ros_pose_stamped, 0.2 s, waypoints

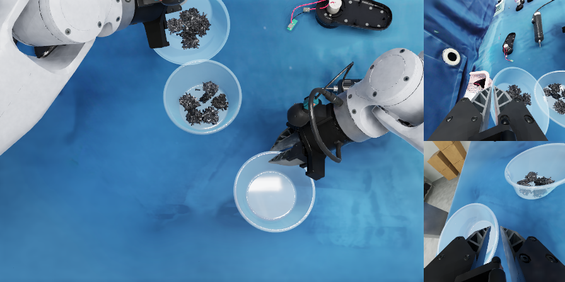R 320 -100 58, -18 65 -73, 94 -10 -32, 16. L 553 33 191, 49 -57 -66, -85 -13 -51, 3. Camera 160 -13 874, 22 2 -97, -3 -100 -3
right_pose: {position: {x: 0.3204, y: -0.1001, z: 0.0577}, orientation: {x: -0.729, y: -0.579, z: -0.143, w: 0.335}}
right_gripper: {position: 0.0165}
left_pose: {position: {x: 0.5528, y: 0.0334, z: 0.1912}, orientation: {x: 0.633, y: -0.657, z: 0.409, w: 0.023}}
left_gripper: {position: 0.0030}

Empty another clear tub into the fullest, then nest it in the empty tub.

right_pose: {position: {x: 0.3209, y: -0.1004, z: 0.0590}, orientation: {x: -0.729, y: -0.579, z: -0.143, w: 0.336}}
right_gripper: {position: 0.0161}
left_pose: {position: {x: 0.5522, y: 0.0325, z: 0.1905}, orientation: {x: 0.632, y: -0.658, z: 0.409, w: 0.023}}
left_gripper: {position: 0.0011}
